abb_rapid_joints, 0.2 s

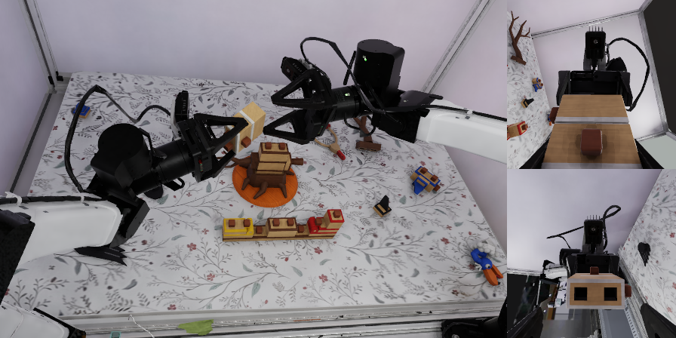R joints 43 116 96 4 -59 63, 315 65 301, -17 98 -13, 25 -9 -96, 94. L joints -28 82 29 65 39 -88, 283 128 283, 37 -91 18, -24 9 97, 63. Camera -122 206 699, 62 -18 -77, -10 -98 15
T_ROB_R: MoveAbsJ [43.3,116.3,96.4,3.9,-58.6,63.1], vmax, fine, tool0;
T_ROB_R: g_MoveTo 94.3;
T_ROB_L: MoveAbsJ [-27.9,82.0,29.4,64.6,38.7,-87.8], vmax, fine, tool0;
T_ROB_L: g_MoveTo 63.4;

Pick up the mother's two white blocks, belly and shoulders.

T_ROB_R: MoveAbsJ [45.5,119.0,97.9,5.2,-56.9,64.9], vmax, fine, tool0;
T_ROB_R: g_MoveTo 95.0;
T_ROB_L: g_MoveTo 50.1;
